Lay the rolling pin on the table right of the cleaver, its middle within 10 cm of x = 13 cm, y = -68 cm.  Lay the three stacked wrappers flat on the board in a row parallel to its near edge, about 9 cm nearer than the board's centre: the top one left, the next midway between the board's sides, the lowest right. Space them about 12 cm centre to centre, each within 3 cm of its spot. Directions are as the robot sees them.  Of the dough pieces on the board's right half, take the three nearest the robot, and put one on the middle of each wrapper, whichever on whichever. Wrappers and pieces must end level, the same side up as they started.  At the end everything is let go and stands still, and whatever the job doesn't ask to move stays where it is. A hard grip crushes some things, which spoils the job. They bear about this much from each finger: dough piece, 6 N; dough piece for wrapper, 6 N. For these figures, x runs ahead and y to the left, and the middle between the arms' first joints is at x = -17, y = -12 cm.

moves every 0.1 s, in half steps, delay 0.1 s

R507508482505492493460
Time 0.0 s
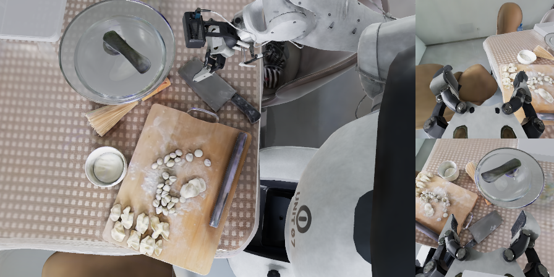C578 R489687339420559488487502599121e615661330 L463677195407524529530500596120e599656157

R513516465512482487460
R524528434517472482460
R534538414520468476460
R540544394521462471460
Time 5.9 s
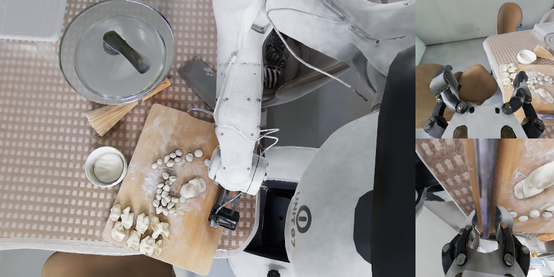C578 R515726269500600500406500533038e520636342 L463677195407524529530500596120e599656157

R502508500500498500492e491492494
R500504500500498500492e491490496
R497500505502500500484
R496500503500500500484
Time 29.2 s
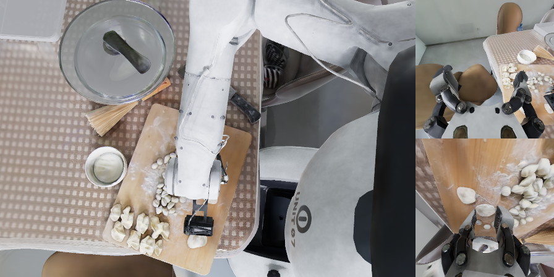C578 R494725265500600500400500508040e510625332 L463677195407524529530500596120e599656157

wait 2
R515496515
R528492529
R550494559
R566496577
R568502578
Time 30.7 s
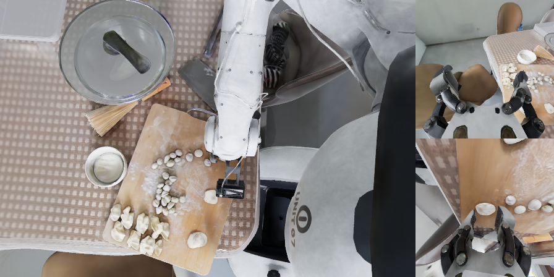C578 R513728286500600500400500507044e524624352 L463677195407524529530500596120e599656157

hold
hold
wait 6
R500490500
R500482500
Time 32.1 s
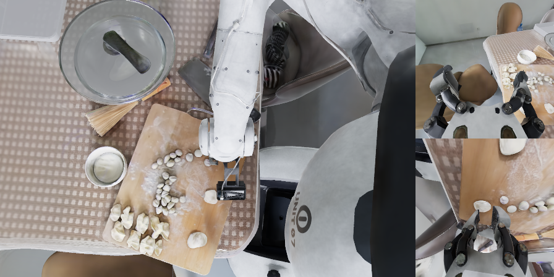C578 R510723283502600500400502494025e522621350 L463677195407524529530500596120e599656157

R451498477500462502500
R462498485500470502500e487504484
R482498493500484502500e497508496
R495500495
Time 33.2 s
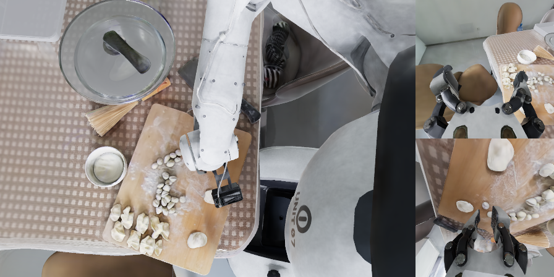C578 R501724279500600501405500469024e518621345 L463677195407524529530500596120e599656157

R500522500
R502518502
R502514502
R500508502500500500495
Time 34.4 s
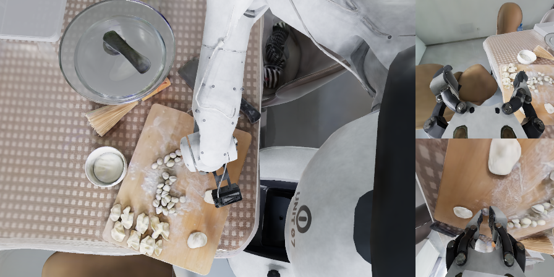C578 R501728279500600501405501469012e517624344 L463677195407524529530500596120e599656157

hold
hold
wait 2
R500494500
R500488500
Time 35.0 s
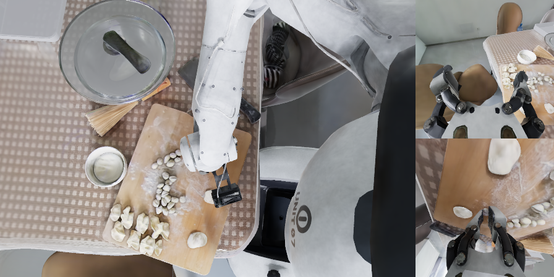C578 R501728279500600501405500469010e517623344 L463677195407524529530500596120e599656157

R502480500
R502476498
R500484498
R500494498
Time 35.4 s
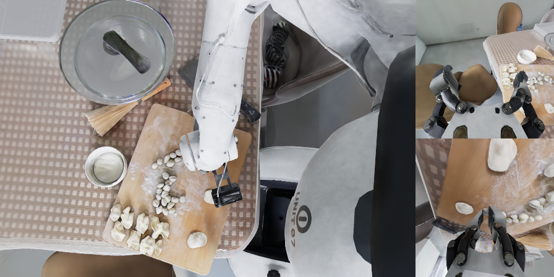C578 R501725279500600501405500469010e517622345 L463677195407524529530500596120e599656157

hold
hold
R500494480500506500500
R497490462500512500500
R492492426498516500500
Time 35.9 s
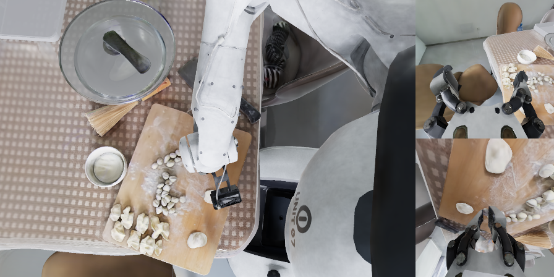C578 R501724278500600501404501471010e517621344 L463677195407524529530500596120e599656157

R487494405498520500500
R485496385498520500500
R484500377500522500500e468546400
R485502371500522500500e474544391
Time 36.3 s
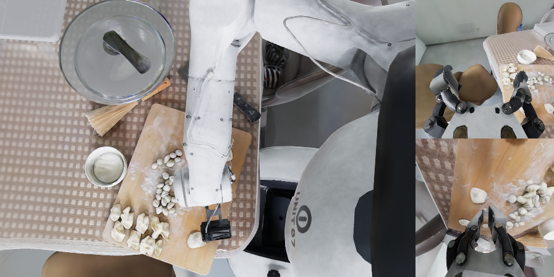C578 R498722261500600501401500485010e510626331 L463677195407524529530500596120e599656157

R489502370498522498500
R489504392498518498500
R491510414500514500500
R493516446500506500500
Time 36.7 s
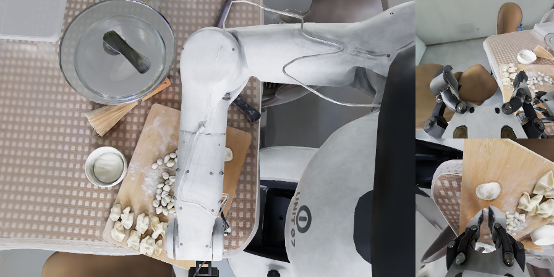C578 R495722237500600500400500500010e506633310 L463677195407524529530500596120e599656157

R499518465e498496460
R499518486e495490474
R495516497
R496510501500502502512
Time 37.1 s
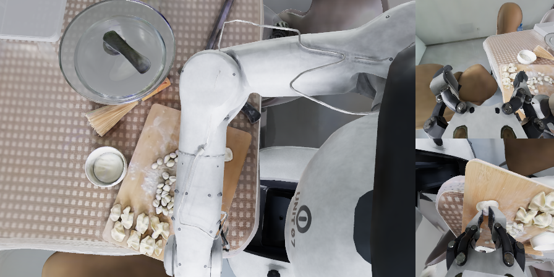C578 R495726228501600500400501502010e506634301 L463677195407524529530500596120e599656157

R500504500500502500512
R502502500500500500508
hold
hold
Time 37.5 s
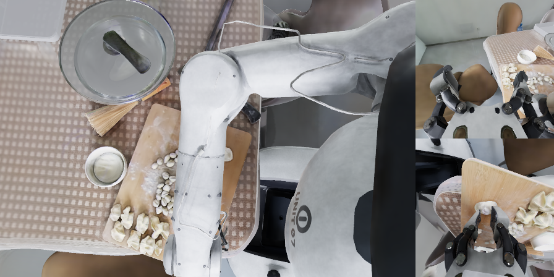C578 R494727229500600500400500504021e506634300 L463677195407524529530500596120e599656157

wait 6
R500486498
R500472498
R497466527500514500506
R497470556500530500506
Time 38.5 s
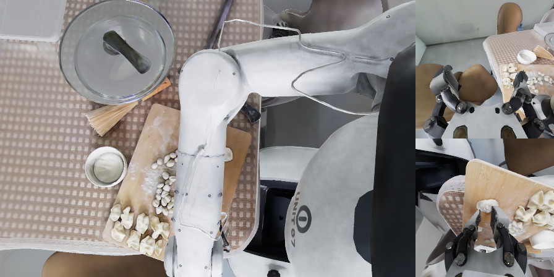C578 R495724228500600500400500503021e505633300 L463677195407524529530500596120e599656157

R496480593500544500500e501476589
R498486613500550500500e511476608
R497492629502558500500
R501496628500562500500
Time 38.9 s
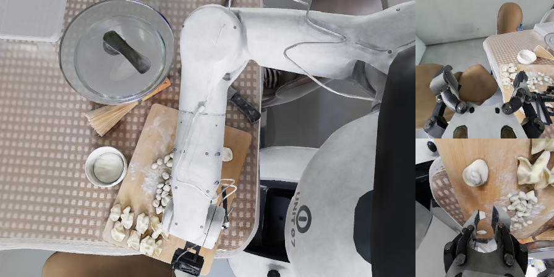C578 R494720245500600500405500532027e506629317 L463677195407524529530500596120e599656157

R500500626500564500500
R502502624500566498500
R502508606500560498500
R502512591500556500500
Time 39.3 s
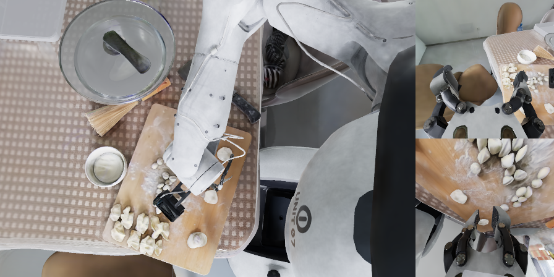C578 R494721274500600501434500575027e517629342 L463677195407524529530500596120e599656157

R503510565498546500500
R503508544498538498500
R502504520500520498500
R501500506
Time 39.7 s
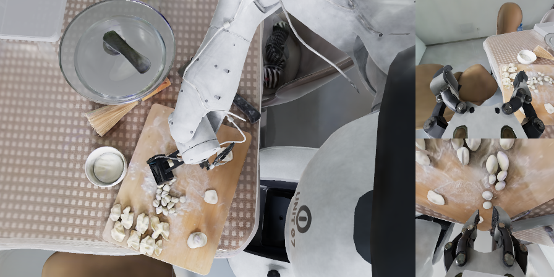C578 R495723286501600500460500591027e526630351 L463677195407524529530500596120e599656157

hold
hold
R498510500
R498520502
R498524502
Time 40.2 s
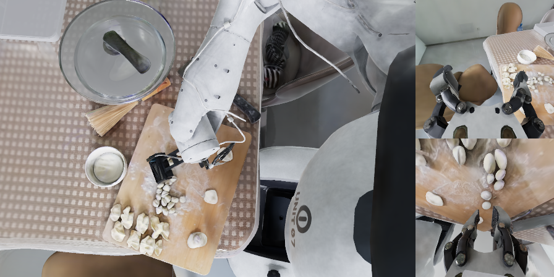C578 R495724287501600500461500592027e526631351 L463677195407524529530500596120e599656157

R500522502
R500518500
R500514502
R498508502500500500495
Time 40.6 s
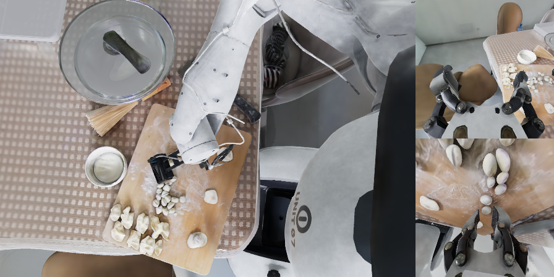C578 R495728287501600500461500592027e526633350 L463677195407524529530500596120e599656157

R498504502500500500495
R498500500500500500495
R500500500500500500495
R498500502500500500495
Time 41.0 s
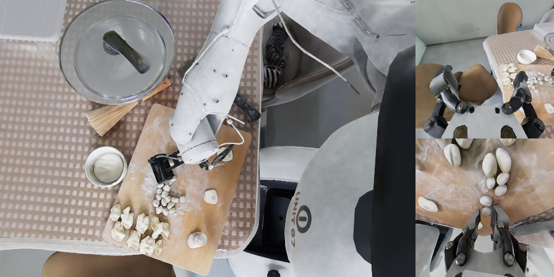C578 R495728287501600500461500592021e526633350 L463677195407524529530500596120e599656157

R498500502500500500495
R498500502500500500495
R500500500500500500495
hold
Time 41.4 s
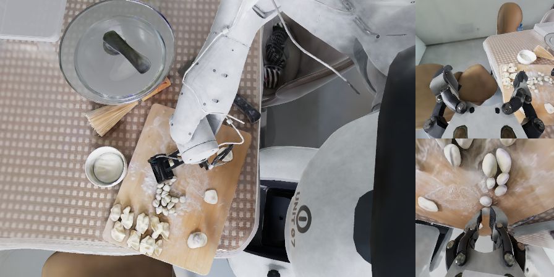C578 R495728287501600500461501592015e526633350 L463677195407524529530500596120e599656157

hold
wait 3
R500494500
R500486500
R500478500
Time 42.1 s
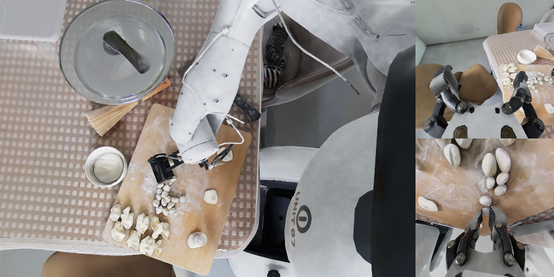C578 R495728287501600500461501592013e526633350 L463677195407524529530500596120e599656157

R500474498
R500482498
R500492498
hold
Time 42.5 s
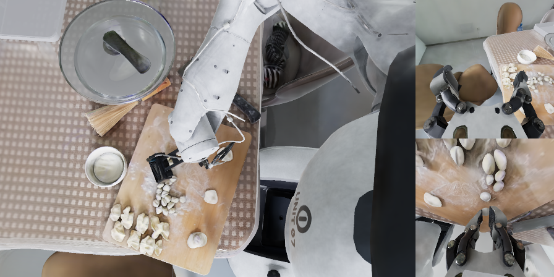C578 R495724287501600500461500592013e526631351 L463677195407524529530500596120e599656157

hold
R508494478500490500500
R512492459500482500500
R523494422500472500500
R531496396500466500500
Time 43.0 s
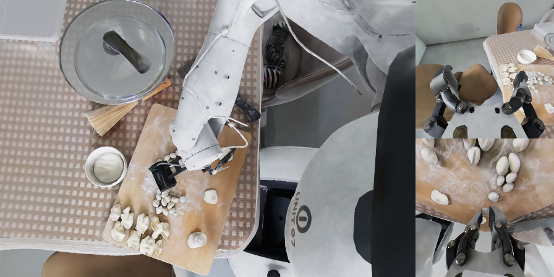C578 R496723283501600500456500590013e524631349 L463677195407524529530500596120e599656157

R534500391498464500500
R530506404500468500500e463524426
R522516437500478500500e479524445
R516522456498488500500
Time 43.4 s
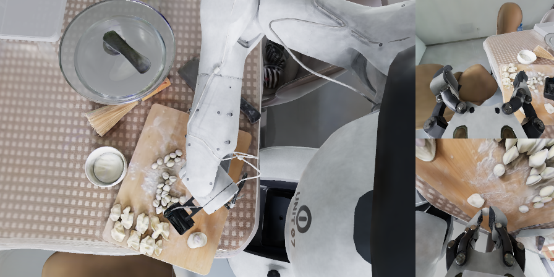C578 R502723261500600500435500576013e515634334 L463677195407524529530500596120e599656157

R505522483
R503520493
R500512500502498500513
R502504500502498500513
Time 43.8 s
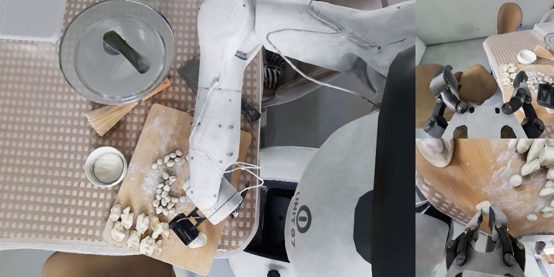C578 R503727258500600500432500573015e514637330 L463677195407524529530500596120e599656157

R500502500500500500508
hold
hold
hold
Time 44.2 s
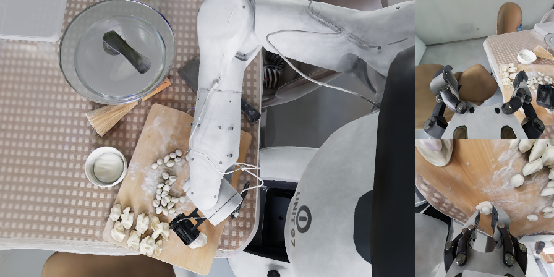C578 R504727258500600500432500573025e513637330 L463677195407524529530500596120e599656157

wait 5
R500486500
R500472500
R486468523500484500500
R474474546500466500500
R456482578500454502500
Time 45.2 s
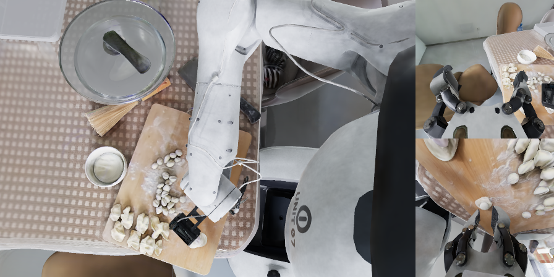C578 R502723260501600500425501567025e513633333 L463677195407524529530500596120e599656157

R447488594500444502500
R449498592502444502500
R455504580502444502500
R467506560502452502500
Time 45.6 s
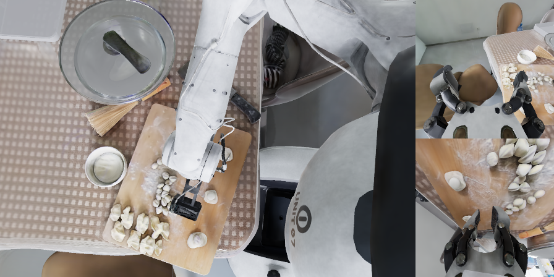C578 R493722276501600499404501530025e516624342 L463677195407524529530500596120e599656157

R474506544502462502500
R488502521500480500500
R496500509
hold
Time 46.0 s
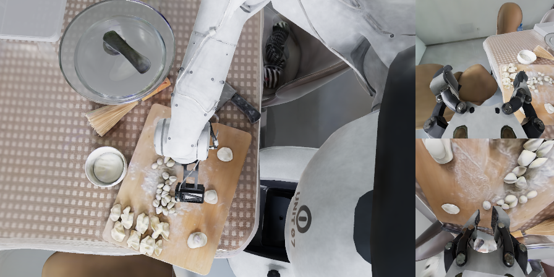C578 R489723283501600500400501508025e518621345 L463677195407524529530500596120e599656157

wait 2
R500510500
R500520500
R502524502
R502524502
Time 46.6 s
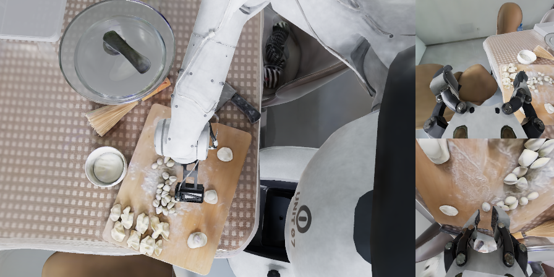C578 R489725283500600500400500508025e518622345 L463677195407524529530500596120e599656157

R502518500
R502514500
R502508498502500500495
R502504500502500500495
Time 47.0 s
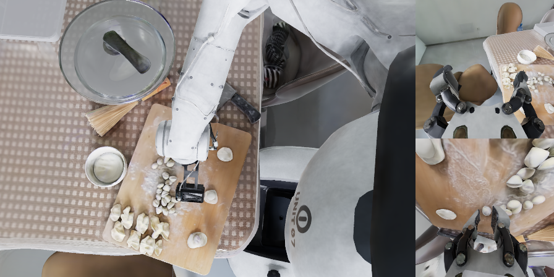C578 R489728283500600500400500508024e517623344 L463677195407524529530500596120e599656157

R502500500500500500495
R500500500500500500495
R502500500500500500495
R502500500500500500495
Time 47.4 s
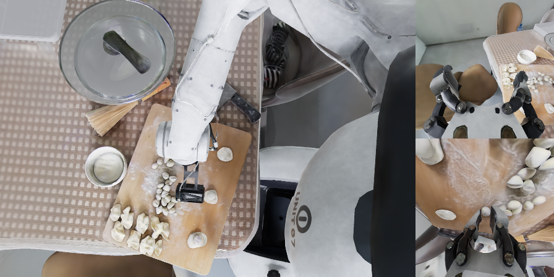C578 R489728283500600500400500508017e517624344 L463677195407524529530500596120e599656157

R502500500500500500495
R500500500500500500495
hold
hold
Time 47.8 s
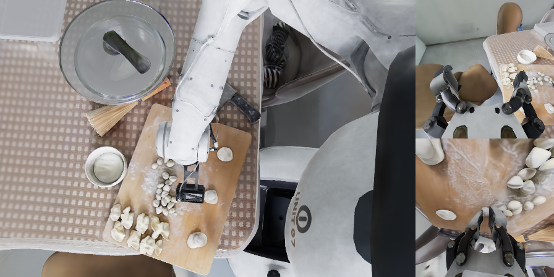C578 R489728283500600500400500508012e517624344 L463677195407524529530500596120e599656157

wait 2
R500494500
R500486500
R500476498
R498470498
R498480498
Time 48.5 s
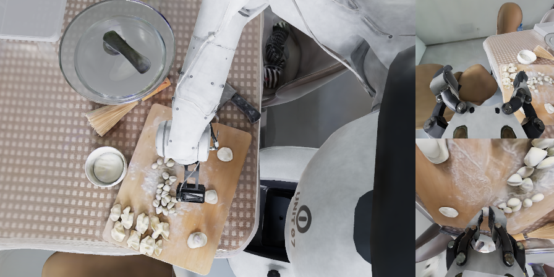C578 R489726283501600501400501508011e517623344 L463677195407524529530500596120e599656157

R498492498
hold
Re505508503
R517496503
